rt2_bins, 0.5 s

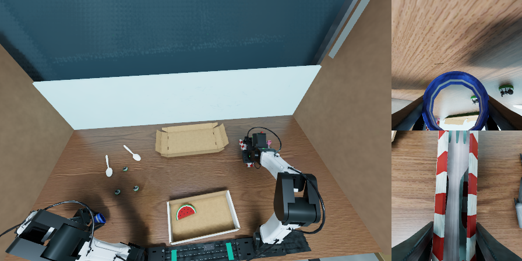R 407 -302 85, 51 -3 -86, 1 -100 4, 36. L 157 447 62, 32 -48 -82, 81 58 -3, 52. Camera -45 9 872, 65 -4 -76, -8 -100 -2

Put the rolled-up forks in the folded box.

0 106 169 129 131 132 172 255 128 128 128 128 128 128 226
